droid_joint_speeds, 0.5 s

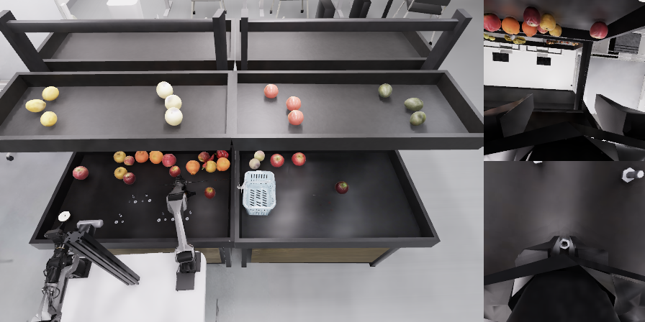R joints 9 142 -95 1 50 -1, 437 -223 18, -2 0 -100, -17 99 0, 12. L joints 3 0 2 6 14 -10, 182 312 276, 99 8 -15, -9 99 -9, 86. Camera -445 -565 1627, 60 -2 -80, -4 -100 0

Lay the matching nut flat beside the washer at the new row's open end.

[-0.17, -0.64, 1.13, 0.00, -0.46, 0.00, 1.00, 0.00, 0.00, 0.00, 0.00, 0.00, 0.00, 0.00]
